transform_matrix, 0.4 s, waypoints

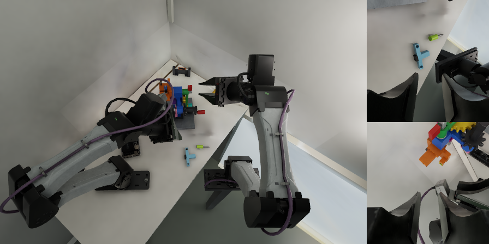R 218 -87 280, 57 55 -61, -74 2 -68, 26. L 119 9 136, 34 -56 -76, -10 -82 56, 35. Camera -192 -8 837, 47 -2 -88, -2 -100 1
right matrix: 0.360 -0.737 0.573 0.218 -0.834 0.021 0.551 -0.087 -0.418 -0.676 -0.607 0.280; gripper: 0.026
left matrix: 0.934 -0.097 0.343 0.119 0.119 -0.822 -0.556 0.009 0.336 0.561 -0.757 0.136; gripper: 0.035

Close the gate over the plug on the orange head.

right matrix: 0.360 -0.737 0.572 0.218 -0.834 0.021 0.551 -0.087 -0.418 -0.676 -0.607 0.280
left matrix: 0.810 -0.489 0.325 0.114 -0.209 -0.757 -0.619 -0.016 0.548 0.433 -0.715 0.122; gripper: 0.036
